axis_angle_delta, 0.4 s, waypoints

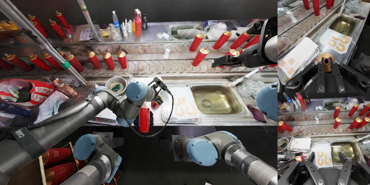R 368 -370 429, 49 0 -87, 0 -100 0, 87. L 305 -102 205, 31 -45 -84, -79 -62 4, 23. Camera 48 2 766, 45 4 -89, 4 -100 -3

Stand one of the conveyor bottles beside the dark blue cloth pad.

right gripper: 8.8
left position: 0.0 0.0 -0.2; rotation: -0.34 0.57 -0.75 0.1; gripper: 0.0
